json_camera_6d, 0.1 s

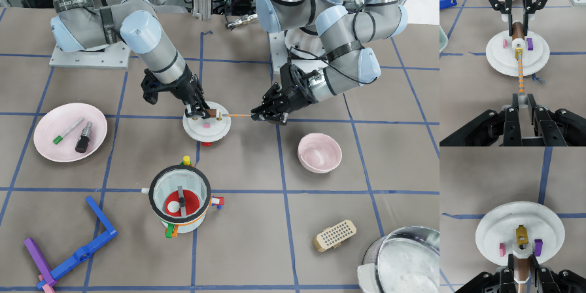R -42 -97 882, 40 45 80, -2 -87 50, 23. L 103 -92 898, -77 32 55, -1 -87 49, 16. Camera 801, 5 -50 -86
{"right": {"position": [-0.042, -0.097, 0.882], "rotation": [-0.916, 0.213, 0.339, -0.017, -0.866, 0.499], "gripper": 0.023}, "left": {"position": [0.103, -0.092, 0.898], "rotation": [-0.632, -0.375, -0.678, -0.012, -0.870, 0.493], "gripper": 0.016}}

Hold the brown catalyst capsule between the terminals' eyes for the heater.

{"right": {"position": [-0.042, -0.095, 0.886], "rotation": [-0.916, 0.211, 0.340, -0.015, -0.867, 0.498], "gripper": 0.000}, "left": {"position": [0.103, -0.092, 0.898], "rotation": [-0.632, -0.376, -0.678, -0.012, -0.870, 0.493], "gripper": 0.000}}
